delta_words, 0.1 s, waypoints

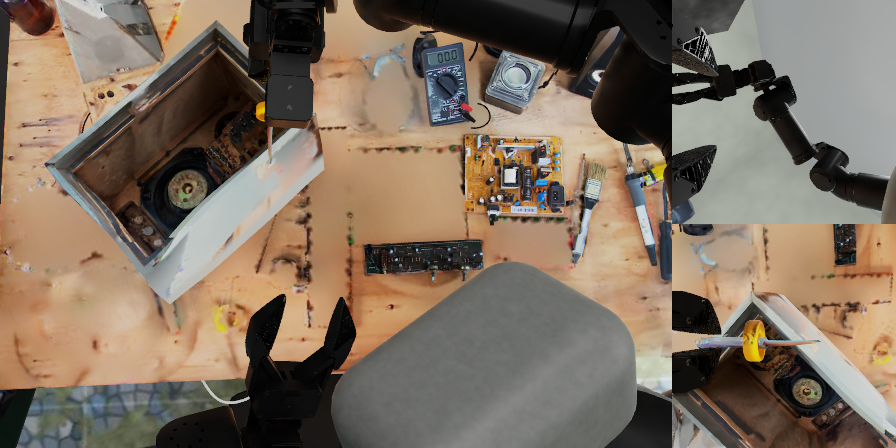R -78 940 359, -17 99 -2, -99 -17 2, 12. L -26 910 76, 28 -58 76, 91 42 -1, 70. Camera 1204, 0 98 18, 100 0 0

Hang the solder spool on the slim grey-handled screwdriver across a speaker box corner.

R left 3 down 2 away 5 tipaway 1 close 12 L right 0 tipaway 0 open 1
